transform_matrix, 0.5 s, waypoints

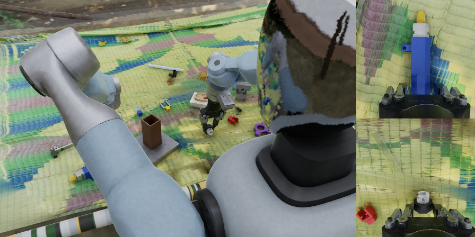R 591 -132 23, 19 2 -98, 1 100 3, 36. L 555 251 22, -1 5 -100, 96 29 0, 51. Camera -243 272 883, 71 -24 -66, -32 -95 0
right matrix: -0.982 0.014 0.189 0.591 0.018 1.000 0.023 -0.132 -0.189 0.026 -0.982 0.023; gripper: 0.036
left matrix: -0.288 0.958 -0.011 0.555 0.957 0.288 0.045 0.251 0.047 0.003 -0.999 0.022; gripper: 0.051

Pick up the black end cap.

right matrix: -0.942 0.272 0.198 0.599 0.269 0.962 -0.041 -0.140 -0.202 0.015 -0.979 0.054; gripper: 0.000
left matrix: -0.288 0.957 -0.011 0.555 0.956 0.289 0.045 0.251 0.046 0.003 -0.999 0.032
